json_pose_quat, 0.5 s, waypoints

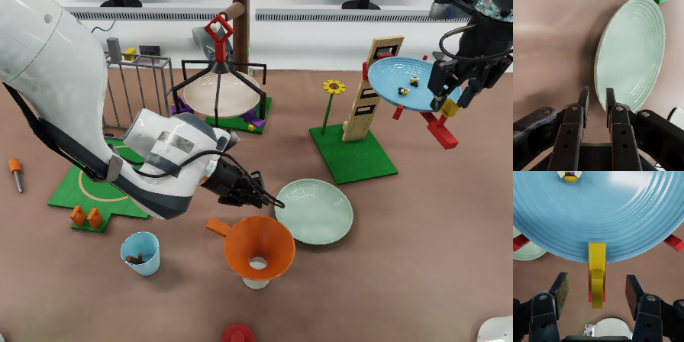R 367 -392 337, -1 -2 -100, 22 -97 1, 54. L 328 -37 68, 1 -70 -71, -1 -71 70, 17. Camera -134 6 728, 65 -4 -76, -2 -100 3
{"right": {"position": [0.367, -0.392, 0.337], "rotation": [0.007, 0.994, 0.112, -0.005], "gripper": 0.054}, "left": {"position": [0.328, -0.037, 0.068], "rotation": [0.378, 0.926, -0.003, 0.005], "gripper": 0.017}}

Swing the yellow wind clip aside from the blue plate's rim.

{"right": {"position": [0.365, -0.391, 0.337], "rotation": [0.004, 0.994, 0.109, 0.001]}, "left": {"position": [0.329, -0.037, 0.068], "gripper": 0.016}}
